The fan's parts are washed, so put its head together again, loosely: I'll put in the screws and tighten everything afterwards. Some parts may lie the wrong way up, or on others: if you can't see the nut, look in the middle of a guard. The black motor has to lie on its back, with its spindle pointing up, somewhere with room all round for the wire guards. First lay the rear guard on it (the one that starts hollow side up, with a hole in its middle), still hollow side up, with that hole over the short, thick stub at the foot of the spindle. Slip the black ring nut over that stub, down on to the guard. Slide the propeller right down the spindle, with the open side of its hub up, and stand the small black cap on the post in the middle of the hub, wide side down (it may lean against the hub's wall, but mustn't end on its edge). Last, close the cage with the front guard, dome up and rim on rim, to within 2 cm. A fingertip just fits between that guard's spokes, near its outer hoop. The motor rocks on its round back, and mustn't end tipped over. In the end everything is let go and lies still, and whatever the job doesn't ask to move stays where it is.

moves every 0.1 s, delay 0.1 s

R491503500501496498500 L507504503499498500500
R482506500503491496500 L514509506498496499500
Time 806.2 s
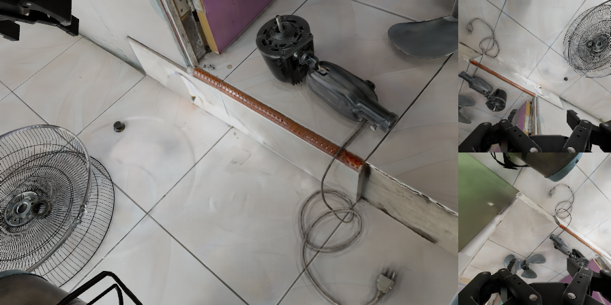C556 R566575308506587549401501510087 L424576353507588546401501514087

R458513500506479491500 L534521516495491499495
R437520500510468486500 L551532524492486498495
R417526497514459482500 L568541532489481498491
R403530495517453481500 L580548536488478497491
R394531488520452482500 L587552539487476497491
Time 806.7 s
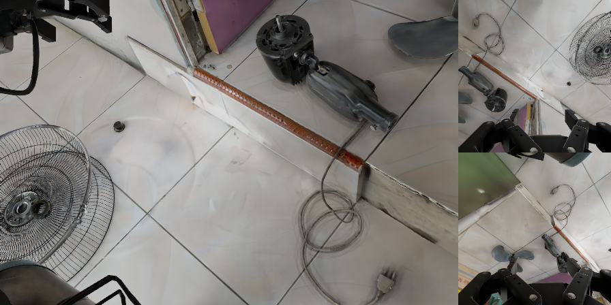C556 R553579307502583556402512487087 L434582359504591541400503503082

R390532482522452485500 L591554541486476497492
R388532472524454489500 L593555541486475497492
R388531465525455492500 L594556542486475497492
R389531459526457495500 L595556541486475496492
R391531456526457496500 L595556542486475496492
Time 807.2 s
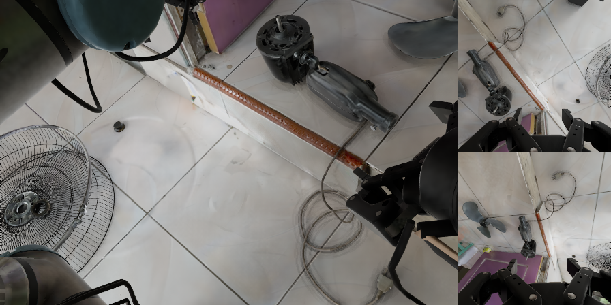C556 R521588301482569570421533448087 L460598372499596528403506478072

R400528457524461497500 L595557542486474496491
R409526459522464498500 L595557542486474496492
R429521467517472499500 L595557542486474497492
R446516474513479499500 L594557541485475497492
R466511483508486499500 L587552538487477497493
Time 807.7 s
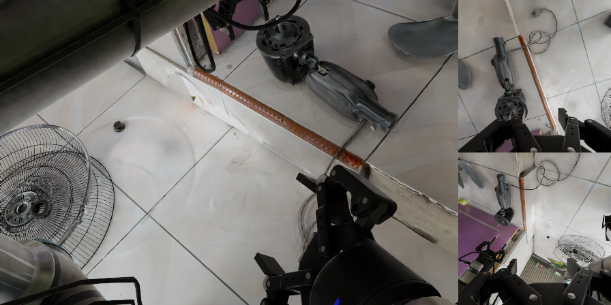C556 R493596289455552572446549431087 L488615386498599514412505452062

R480507489505492499500 L579548534487479497493
R490504494503496499500 L563538527490483498500
R495502497 L548530521492487498500
R498501499 L531520513495492499500
L519512508497495499500
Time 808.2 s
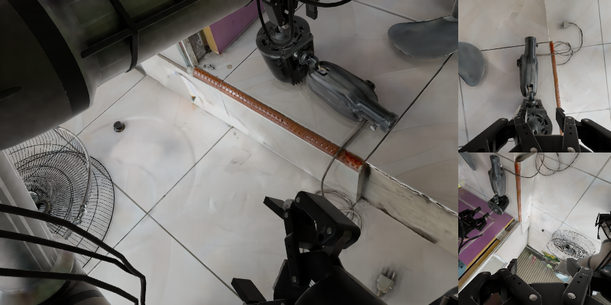C556 R486598285449548571453553430087 L509628397500600502424501435055

L510507504
L506503502
L503502501
L502501500
hold
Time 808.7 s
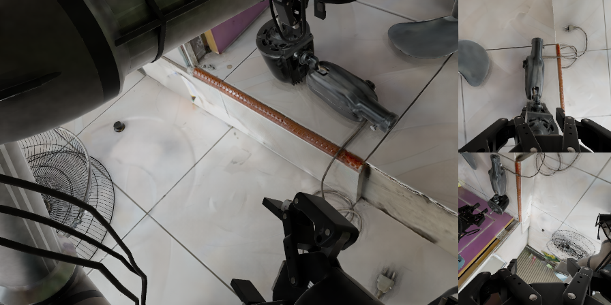C556 R486598285449548571453554430087 L512630398500600500426500433055

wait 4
L500511502
L501522504
L501536505
L501547506
L500552505
L499553504
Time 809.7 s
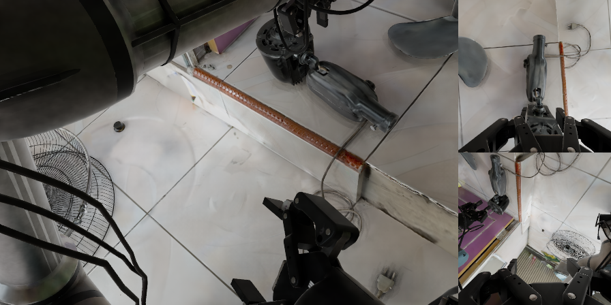C556 R486598285449548571453554430087 L513637399501600500426500433055

L499552502
L498551501
L498544500
L498537500
L498525500
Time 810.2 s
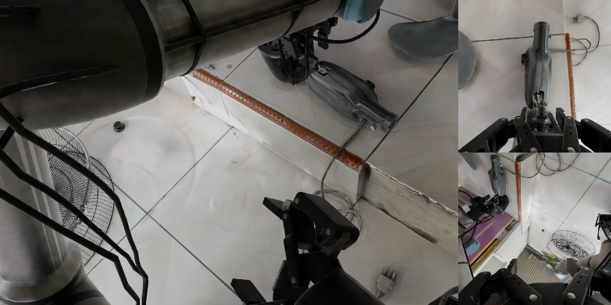C556 R486598285449548571453554430087 L513652400501600500426500433055

L498516500
L498509500
L498505501
L498503501
L498502501
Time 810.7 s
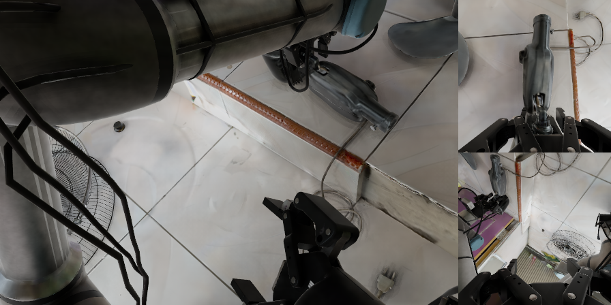C556 R486598285449548571453554430087 L513657400501600500426500433055

hold
hold
hold
hold
hold
L501499499500500500460
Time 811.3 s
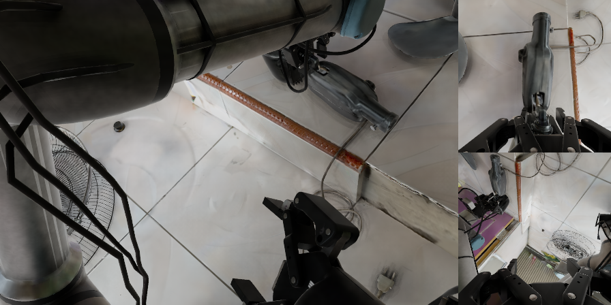C556 R486598285449548571453554430087 L513657400500600500426500433055

L501499499500500500460
L501499499500500500460
hold
L501499500500500500460
L501499500500500500470
